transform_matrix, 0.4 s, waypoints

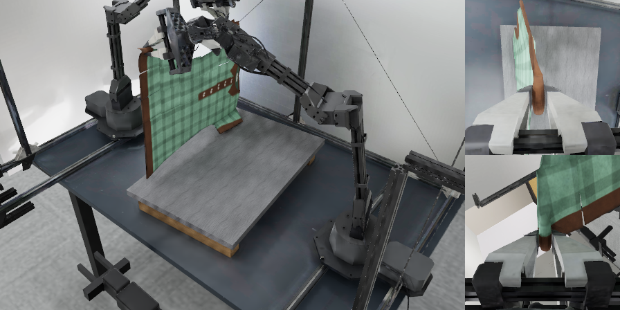R -154 96 496, -25 87 -42, -27 -48 -84, 12. L 169 135 459, 34 -17 -93, 10 -97 22, 12. Camera -827 -729 989, 60 50 -62, 64 -77 0
right matrix: 0.931 -0.267 -0.248 -0.154 0.096 -0.477 0.874 0.096 -0.351 -0.837 -0.419 0.496; gripper: 0.012
left matrix: 0.935 0.100 0.339 0.169 0.165 -0.971 -0.171 0.135 0.313 0.216 -0.925 0.459; gripper: 0.012

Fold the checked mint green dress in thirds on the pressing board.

right matrix: 0.946 -0.239 -0.220 -0.152 0.095 -0.446 0.890 0.107 -0.311 -0.863 -0.399 0.490; gripper: 0.000
left matrix: 0.917 0.115 0.382 0.179 0.187 -0.969 -0.159 0.139 0.352 0.217 -0.910 0.467; gripper: 0.000
